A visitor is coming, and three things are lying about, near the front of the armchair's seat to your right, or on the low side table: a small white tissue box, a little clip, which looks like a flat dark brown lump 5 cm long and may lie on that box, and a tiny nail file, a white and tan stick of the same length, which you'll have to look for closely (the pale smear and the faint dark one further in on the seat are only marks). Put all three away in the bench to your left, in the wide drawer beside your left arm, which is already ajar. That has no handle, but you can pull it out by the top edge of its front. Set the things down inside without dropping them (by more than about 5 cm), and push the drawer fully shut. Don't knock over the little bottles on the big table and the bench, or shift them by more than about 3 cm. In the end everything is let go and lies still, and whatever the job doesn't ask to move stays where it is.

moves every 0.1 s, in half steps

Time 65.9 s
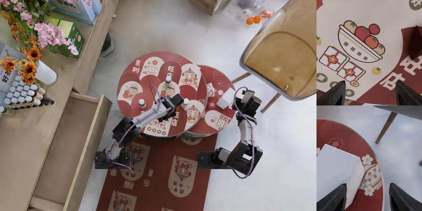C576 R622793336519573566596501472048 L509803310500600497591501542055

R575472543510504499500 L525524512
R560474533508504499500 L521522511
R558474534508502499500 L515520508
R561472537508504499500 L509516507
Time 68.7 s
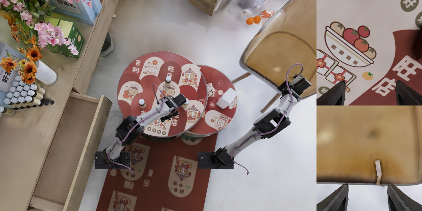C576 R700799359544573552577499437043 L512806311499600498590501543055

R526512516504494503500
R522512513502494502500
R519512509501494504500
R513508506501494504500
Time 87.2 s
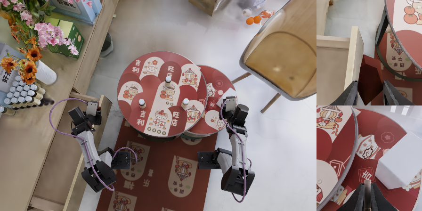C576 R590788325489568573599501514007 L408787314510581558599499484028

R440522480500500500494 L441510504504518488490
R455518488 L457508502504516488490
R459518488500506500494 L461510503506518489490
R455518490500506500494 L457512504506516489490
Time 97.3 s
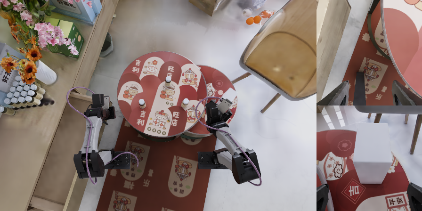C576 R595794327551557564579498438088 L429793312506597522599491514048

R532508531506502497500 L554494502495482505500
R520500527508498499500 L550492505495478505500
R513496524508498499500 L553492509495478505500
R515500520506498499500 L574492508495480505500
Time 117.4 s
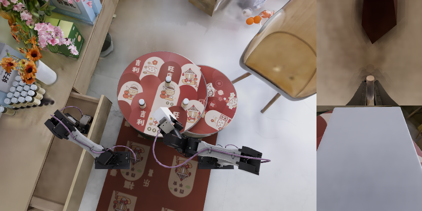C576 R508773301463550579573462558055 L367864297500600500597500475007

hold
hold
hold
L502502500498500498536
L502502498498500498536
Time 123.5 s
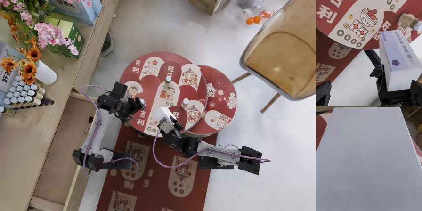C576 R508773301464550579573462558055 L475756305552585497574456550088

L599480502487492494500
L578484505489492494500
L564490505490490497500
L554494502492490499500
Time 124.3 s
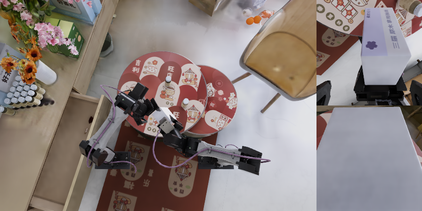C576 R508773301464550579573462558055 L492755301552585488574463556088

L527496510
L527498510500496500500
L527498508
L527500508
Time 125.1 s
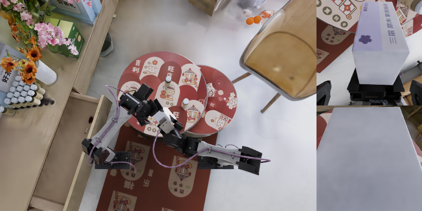C576 R508773301464550579573462558055 L496755300551585487574465558088

L514498514
L514498512
L514498512
L511498510
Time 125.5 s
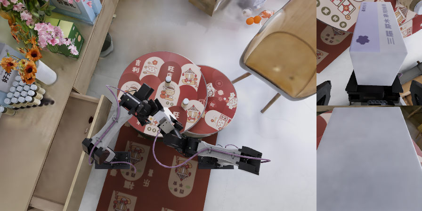C576 R508773301464550579573462558055 L497755301551585487573465558088

L507498509
L503498505
hold
hold
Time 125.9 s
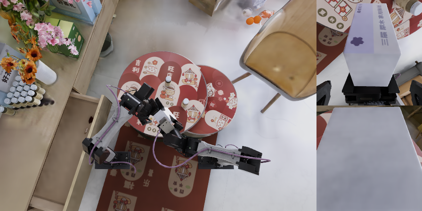C576 R508773301464550579573462558055 L498755302552585489573464558088

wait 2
L505516505
L513532510
L516544512
L515552510
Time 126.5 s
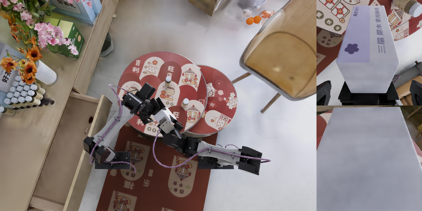C576 R508773301464550579573462558055 L500758303552585489573463558088

L509540507
L507532507
L505530505
L504532503
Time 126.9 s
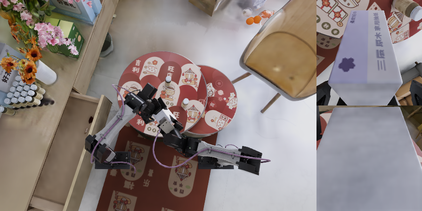C576 R508773301464550579573462558055 L501762304552585489573463558088

L502530500
L502528500
L502528500
L502530500
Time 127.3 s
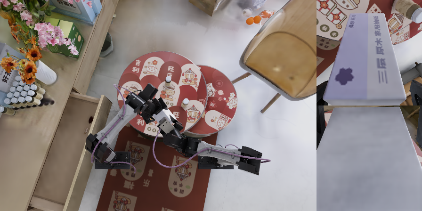C576 R508773301464550579573462558055 L502764305552585490573462558088

L502530500
L500524498
L499518496
L497514495495500503460
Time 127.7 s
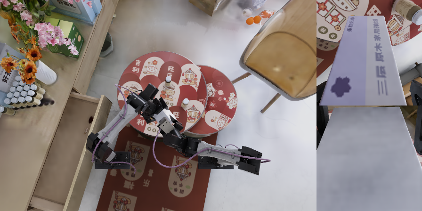C576 R508773301464550579573462558055 L503766306552585490573462558079

L495514495495500503460
L495512495495500503460
L499506496498500502460
R496500497 L499506496498500502460
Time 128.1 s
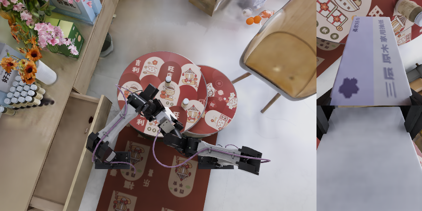C576 R508773302465550579573461557055 L502767305552585489573463558055

R496498497 L499504496498500502460
R496498497 L498504498498500502460
R496498499 L498502498
R496498499
R496498499
R496498499
R496498499
R496496499
R496496499
R498496500
R498496500
R498496500
R498496500
R498496500
R498496500
hold
R498496500
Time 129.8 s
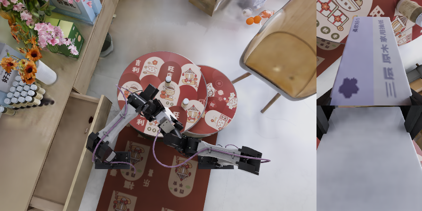C576 R508774301464550579573462557055 L502767305551585489573464559055

R498496500500500500536
R498496500500500500535
R498496500500500500530
R504504499 L502490502
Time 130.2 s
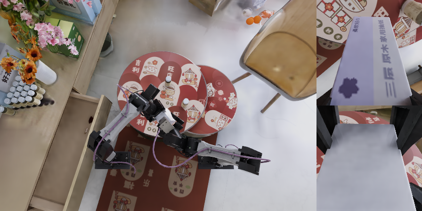C576 R507772302463549579573462558088 L502769305549586487574467559055

R508508499 L502484502505500495490
R508508499 L502484502505500495490
R508508499 L502486502505500495490
R508508499 L502486502505500495490
R506506499 L500486500505500495490
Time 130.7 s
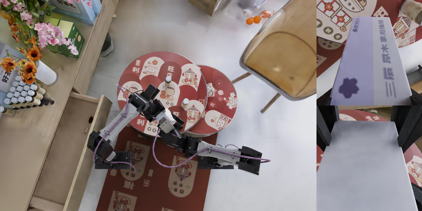C576 R507773302463550579572462558088 L502769305550586487573467559055

R519502482 L500488500
R531496464 L502494500
R553490451500504502500 L491492509
R577496452500508498500 L478490515
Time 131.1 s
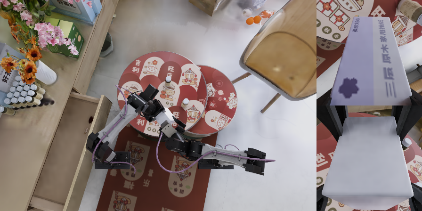C576 R510769295459549577572466560088 L502767305551585489573464558055

R582510463499510494500 L473486518
R592520491493520493500 L451482515
R599526514486528496500 L434478507504504499490
R598528524484530498500 L429476500505504497490
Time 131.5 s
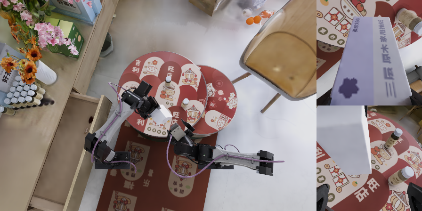C576 R521766293463550578578471556088 L494765309552585491572463559055

R599528530484530500500 L421482485506504497490
R591530527482526499500 L417492472506506497490
R589532529480524501500 L412502465506506497490
R566532519482516498500 L435502473505506497490
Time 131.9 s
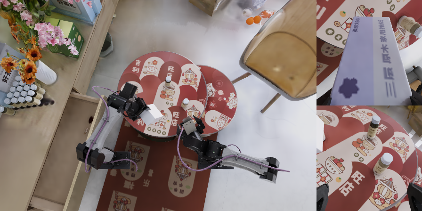C576 R535765299473554580587479544088 L480763307553585497570458557055

R564534517480514499500 L437502477506508497490
R566536519480514499500 L434506479506510497490
R577532525477518503500 L418510478506508497490
R558530516482512499500 L438506479504508499490
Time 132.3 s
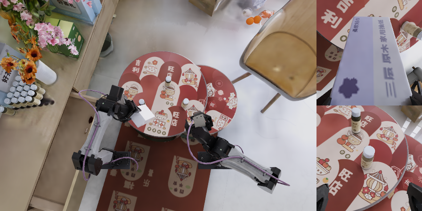C576 R547766304480558579594487533088 L468764305554584502570454555055

R555530514480508499500 L443508478505516507490
R556528518478508501500 L441510478506524517490
R569524526477512505500 L430516478507524523490
R559518522479510505500 L414520478508526529490
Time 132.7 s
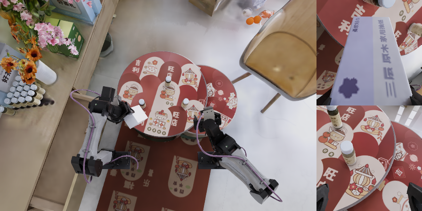C576 R560768308488565575598494521088 L459764304549587503576455547055

R544510516483504508500 L406522479510528532490
R530504514487500508500 L408524477508526531490
R520506513489498505500 L406528477507528535490
R515508510490496503500 L404528477507530535490
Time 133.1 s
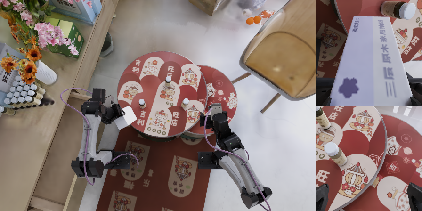C576 R567768311490569572599499515088 L446767303537593506586463535055

R509508507492496501500 L414524478505528533490
R503506505494494501500 L412526478505528535490
R499504504496494499500 L410526477507530535490
R497504504498494498500 L418524478505526533490
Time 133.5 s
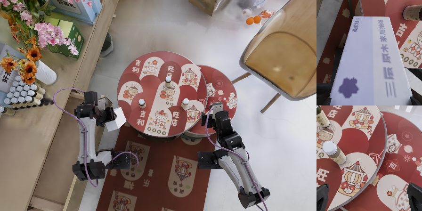C576 R568768311488570570599501515088 L433770301524597509594474524055

R497504504 L414522482507528533490
R500504502 L411524486509530536490
R500504502 L415522486509526534490
R500504502 L413522484498526526490
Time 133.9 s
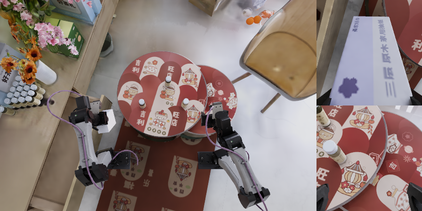C576 R568769311488570570599500516088 L421773298512598513598487513055

R500502502 L411520484489524519490
L404526480480524513490
L428522484481522509490
L428516482481524509490
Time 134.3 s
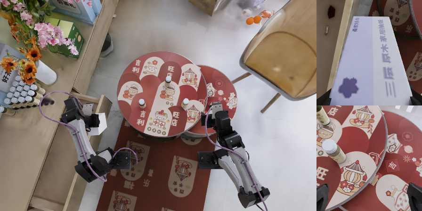C576 R568769311488571570599499517088 L409777295508599506599492507055

L422510479479524509490
L409514473475522509490
L427514474477518507490
L432514466475520505490
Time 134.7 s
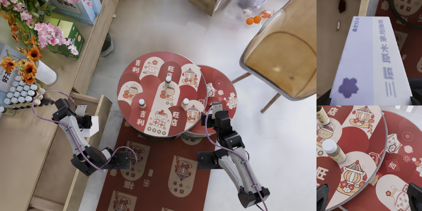C576 R568769311488571570599499517088 L397779293505600498600495500055

L426514465475522505490
L411516461471520504490
L430514466473518504490
L430516464473520504490
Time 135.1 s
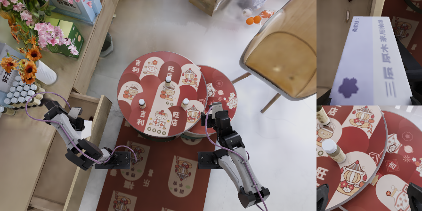C576 R568769311488571570599499517088 L386782289503599489600497494055

L426516463471520504490
L411520459469520504490
L426518463473516504490
L430526464471518504490
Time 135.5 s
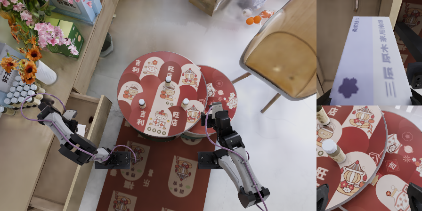C576 R568769311488571570599499517088 L375785285500598480599498487055

L431532462469520504490
L421544461465520503490
L434536465469518504490
L442544468473514504490
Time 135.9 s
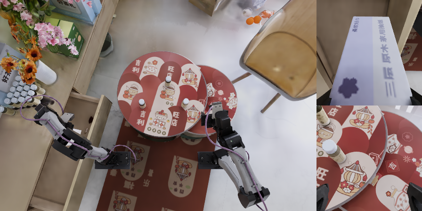C576 R568769311488571570599499517088 L366792282497596471598497480055

L448554470479512503490
L446572468480508501490
L460564468482506499490
L476572472482506499490
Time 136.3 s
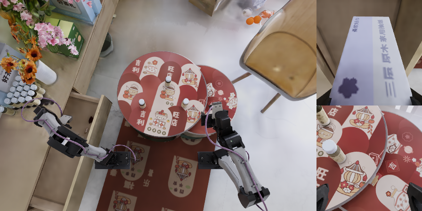C576 R568769311488571570599499517088 L359800280494594468597498477055

L485578476486504500490
L489594478486504498490
L491580479486502496490
L491580481488502498490
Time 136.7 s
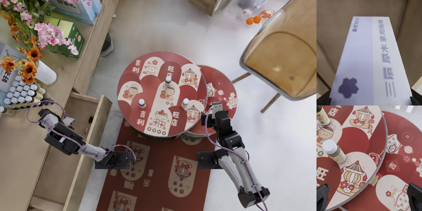C576 R568769311488571570599499517088 L358812280494594467597498475055

L493582481488500500490
L497594479488500498490
L501600478486500498490
L499590478488500498490
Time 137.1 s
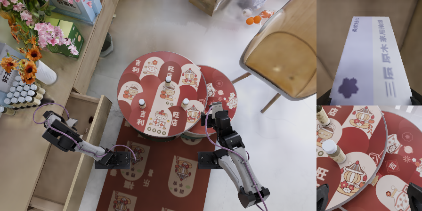C576 R568769311488571570599499517088 L358825280494594466597497475055

L499564480490500501490
L497552479490500501490
L501546478488500498490
L506540475486500496490
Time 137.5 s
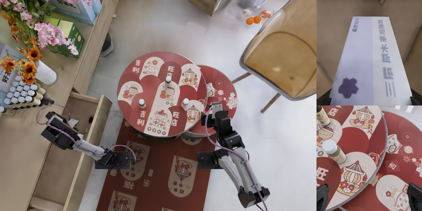C576 R568769311488571570599499517088 L356831281491594468597500475055

L510542471485500494490
L510538471485500494490
L512538471485500494490
L512534469485500494490
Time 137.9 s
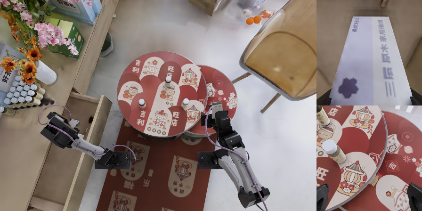C576 R568769311488571570599499517088 L356835281492594468597500475055

L512530469485500494490
L512532469485500494490
L515534468485500494490
L515532468485500494490
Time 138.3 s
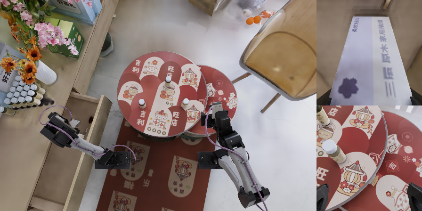C576 R568769311488571570599499517088 L356838281491594468597501475055

L517526468485500494490
L515520468485500494490
L515518468485500494490
L517516468485500492490
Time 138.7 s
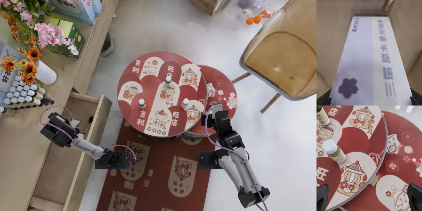C576 R568769311488571570599499517088 L355839281490594469597502475055

L517516466483500492490
L519516466483500492490
L516514470485500492490
L513506478489500494490
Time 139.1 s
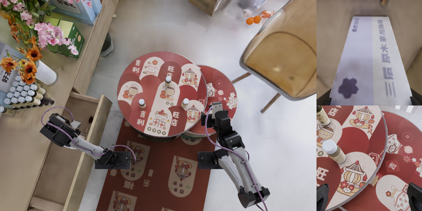C576 R568769311488571570599499517088 L356840279492593465597499475055

L512502486493500495490
L512502486493500495490
L512502488495500495490
L510502489497500495490
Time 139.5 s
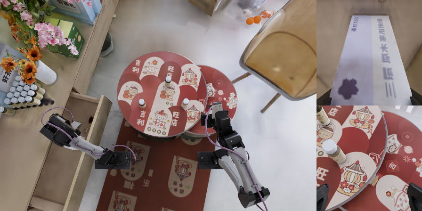C576 R568769311488571570599499517088 L356840278492593463597498475055

L509502493
L508502497
L506502501
L506502501
L506502501
L506502501
L506502501
L506502501
L506502501
L506502503
L506502503
L506502501
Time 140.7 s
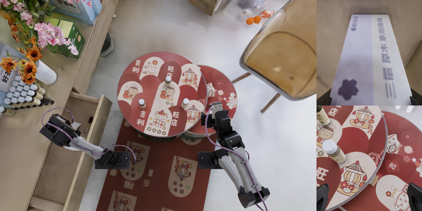C576 R568769311488571570599499517088 L357840277492592462597498475055

L504500501500500498536
L504500501500500498536
L504500503500500498530
L484498514503500506500
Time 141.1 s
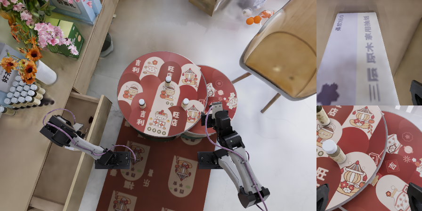C576 R568769311488571570599499517088 L360841275497592460596492475089

L477496517505498509500
L478496515505498509500
L478498513505498509500
L484498510503498506500
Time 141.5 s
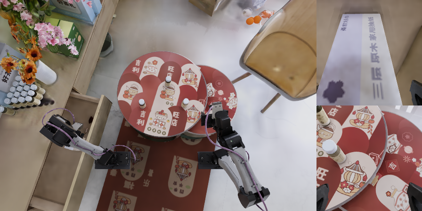C576 R568769311488571570599499517088 L359841276496592461597494475089

L489500509503498506500
L491478507
L494454503
L494414503503500505500
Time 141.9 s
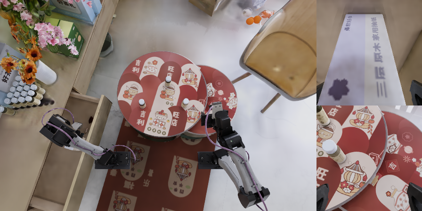C576 R568769311488571570599499517088 L358839276495592461597495475089

L494374503505500507500
L497350508518504515479
L509348507527506520479
L545390512527508520469
